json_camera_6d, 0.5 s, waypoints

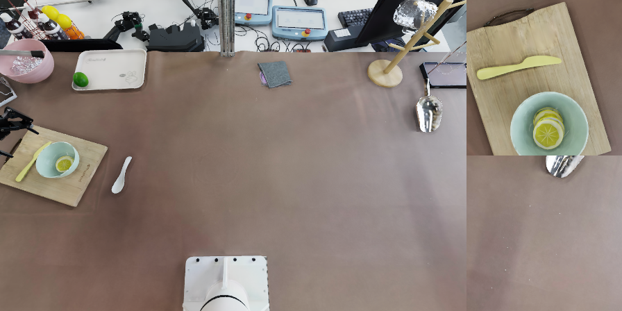R 817 32 567, 6 33 94, 96 -26 3, 88. L -628 -34 655, -1 35 94, 56 -77 30, 88. Camera 795, 0 -35 -94
{"right": {"position": [0.817, 0.032, 0.567], "rotation": [-0.257, -0.907, 0.333, 0.965, -0.261, 0.033], "gripper": 0.088}, "left": {"position": [-0.628, -0.034, 0.655], "rotation": [-0.828, -0.526, 0.193, 0.560, -0.774, 0.295], "gripper": 0.088}}

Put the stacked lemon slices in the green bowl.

{"done": true}
